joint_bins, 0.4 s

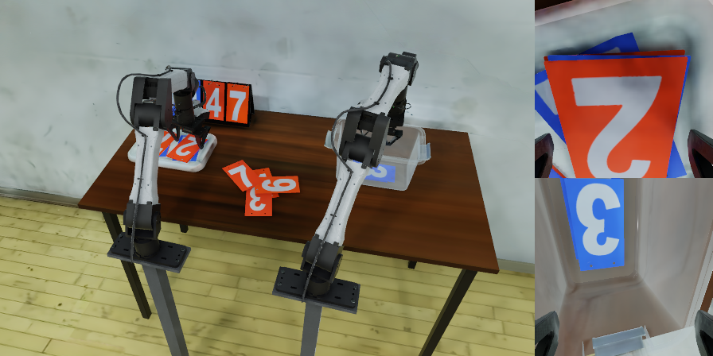R joints -14 133 143 -85 0 -105, 477 -350 182, 25 -6 -97, 97 2 25, 96. L joints 8 133 112 -70 0 19, 440 292 40, -2 0 -100, -19 -98 0, 96. Camera -619 -273 943, 71 19 -68, 26 -97 0

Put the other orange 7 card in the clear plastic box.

146 111 102 130 129 163 253 128 129 129 128 130 128 251
